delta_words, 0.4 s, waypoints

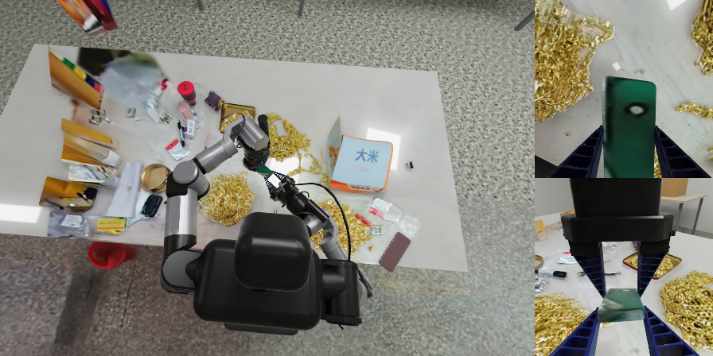R 15 1016 336, -65 18 74, 76 0 66, 43. L -29 1049 387, 5 100 -5, 76 0 65, 48. Camera 1209, 1 95 30, 100 -1 0

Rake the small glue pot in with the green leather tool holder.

R close 43 L open 27
